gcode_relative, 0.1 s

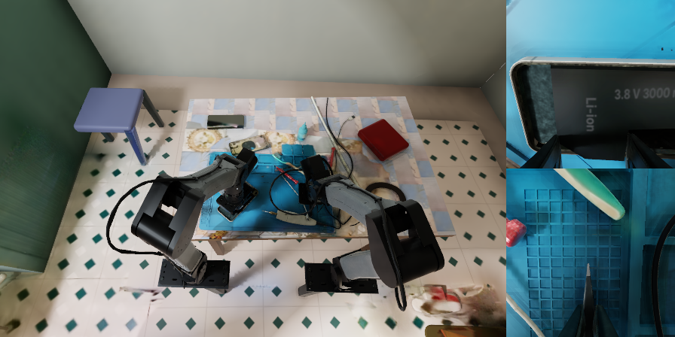R 262 -146 21, 32 -2 -95, 0 -100 2, 8. L 210 106 30, -7 0 -100, 79 -61 -5, 43. Camera -92 36 865, 47 2 -88, 3 -100 -1

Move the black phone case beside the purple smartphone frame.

T1 G91 G1 X0.0 Y0.0 Z0.0 A0.0 B0.0 C0.0 S21.5
T2 G91 G1 X-0.2 Y-0.7 Z-0.3 A-0.4 B0.0 C-0.1 S39.4
